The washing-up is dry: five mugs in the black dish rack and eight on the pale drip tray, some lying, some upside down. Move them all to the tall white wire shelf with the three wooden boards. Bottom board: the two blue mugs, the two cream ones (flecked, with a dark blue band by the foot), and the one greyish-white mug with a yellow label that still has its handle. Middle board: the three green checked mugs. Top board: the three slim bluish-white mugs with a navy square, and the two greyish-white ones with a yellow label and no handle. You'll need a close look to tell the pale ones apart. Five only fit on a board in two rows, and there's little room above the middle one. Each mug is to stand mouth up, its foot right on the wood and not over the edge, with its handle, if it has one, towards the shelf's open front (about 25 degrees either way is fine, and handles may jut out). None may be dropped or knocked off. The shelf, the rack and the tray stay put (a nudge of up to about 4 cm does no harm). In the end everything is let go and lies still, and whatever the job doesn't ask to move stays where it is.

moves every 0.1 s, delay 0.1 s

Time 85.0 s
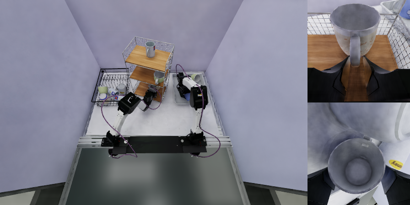C560 R579727403551585516584447512085 L498726420535510593594501465026

L498504498
L499501498
hold
L500497500
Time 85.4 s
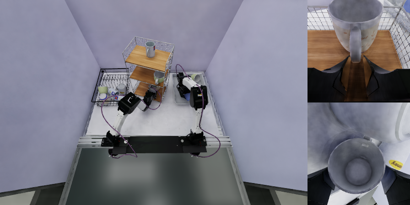C560 R579727403551585516584447513085 L498728419535513593594502465026

L500496500
L501496500
L501496501
L501495501
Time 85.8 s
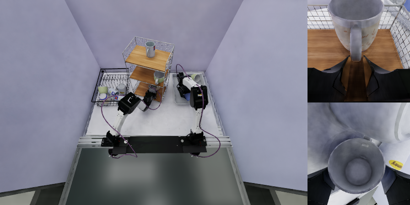C560 R579727403550585516584448513085 L498728419535513593594501465026

L500495501
L501495501
L501495501
L501495501
L501496501
L501496501
L501496501
L501496501
L501496501
L501496501
L501497501
L500497501
L501497500
L501498500
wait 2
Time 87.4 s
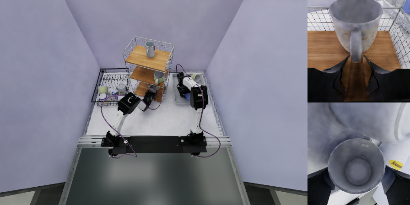C560 R579727403550585516584448513085 L498727419535512593594501465026

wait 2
R501489498499500500490 L496500492
R501477496498500499490 L493499483501500500500
R501463495 L491499470501503500500
R504450491496499497490 L491498461500506500500
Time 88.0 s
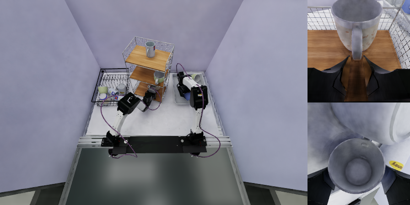C560 R578724405547586519586451510085 L496727416535512593593501464026

R506456487494499496490 L495497468500506500500
R503457481494496498490 L499492467501510500500
R500457476494493500490 L503489464501513500500
R498456475494491501490 L504493459500515501500
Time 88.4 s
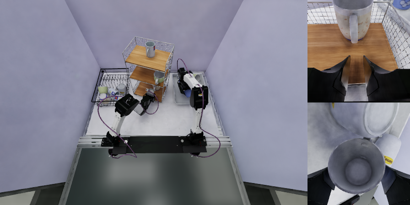C560 R577717406546587518587452510085 L494725407540512591591500459026

R492453469495486504490 L507491456500517501500
R486454463496483506490 L509489455500518501500
R484460460496481506490 L507492457500517502500
R481468452494480506490 L507492458500517502530
